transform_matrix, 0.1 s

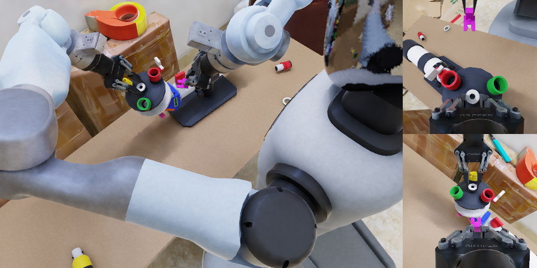R 384 0 783, 55 5 -83, 53 -79 30, 13. L 510 60 702, -26 -49 -83, -52 80 -30, 26. Camera -15 357 1415, 36 -37 -86, -72 -70 0
right matrix: 0.645 0.528 0.553 0.384 0.605 -0.794 0.052 0.000 0.466 0.301 -0.832 0.783; gripper: 0.013
left matrix: -0.809 -0.524 -0.265 0.510 -0.356 0.796 -0.489 0.060 0.467 -0.302 -0.831 0.702; gripper: 0.026

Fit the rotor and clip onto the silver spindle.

right matrix: 0.645 0.529 0.552 0.384 0.606 -0.794 0.053 0.000 0.466 0.300 -0.832 0.783; gripper: 0.000
left matrix: -0.808 -0.525 -0.267 0.509 -0.358 0.798 -0.486 0.059 0.468 -0.297 -0.833 0.698; gripper: 0.000
